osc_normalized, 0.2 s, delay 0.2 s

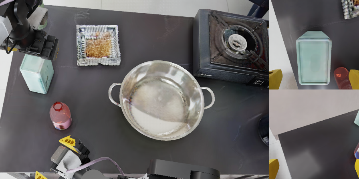R 161 131 62, 53 81 -25, 84 -55 1, 94. L 426 186 183, 18 -5 -98, -22 -98 1, 85. Camera 8 24 861, 41 -15 -90, -5 -99 14

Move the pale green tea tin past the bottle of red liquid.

[0.001, -0.004, -0.006, 0.000, 0.000, 0.000, -1.00, 0.000, 0.000, 0.000, 0.000, 0.000, 0.000, -0.80]
